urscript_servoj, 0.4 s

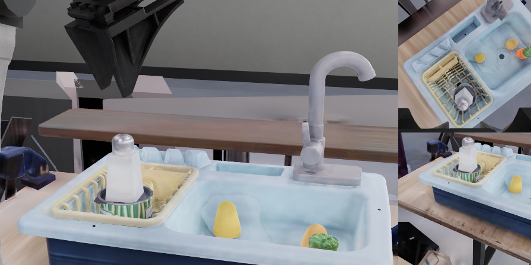R joints 6 102 116 -86 14 40, 343 21 228, 33 -22 -92, -60 -80 -2, 45. Camera -256 -242 356, 93 26 -28, 27 -96 0
servoj([0.1039, 1.7859, 2.0284, -1.4981, 0.2503, 0.7065])
rq_move(101)

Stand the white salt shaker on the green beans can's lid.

servoj([0.1086, 1.7866, 2.0473, -1.5173, 0.2610, 0.7225])
rq_move(100)
